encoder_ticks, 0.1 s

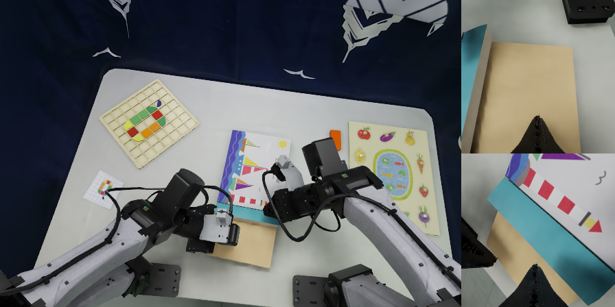R joints 21 71 39 -47 -37 2, 162 -59 97, -7 62 -78, 36 -72 -60, 0. L joints -33 57 17 -21 43 50, 98 23 69, -10 -77 -64, -99 11 3, 0. Camera -13 22 793, 41 2 -91, 8 -100 1
2286,2857,2493,1509,1625,2065,0,1667,2698,2243,1809,2542,2612,0

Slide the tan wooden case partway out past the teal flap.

2313,2825,2463,1576,1661,2118,0,1635,2699,2219,1869,2518,2579,0
